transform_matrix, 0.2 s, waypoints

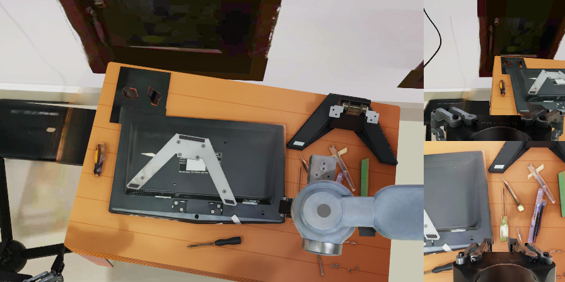R 310 -160 84, 17 -3 -99, -27 -96 -1, 26. L 292 327 188, 78 -22 -59, -25 -97 4, 103. Camera 153 29 1135, 29 -3 -96, -12 -99 0
right matrix: 0.949 -0.265 0.169 0.310 -0.263 -0.964 -0.035 -0.160 0.172 -0.011 -0.985 0.084; gripper: 0.026
left matrix: 0.578 -0.249 0.777 0.292 -0.118 -0.968 -0.223 0.327 0.807 0.037 -0.589 0.188; gripper: 0.103

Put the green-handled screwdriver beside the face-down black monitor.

right matrix: 0.949 -0.263 0.174 0.310 -0.261 -0.965 -0.033 -0.163 0.176 -0.014 -0.984 0.075
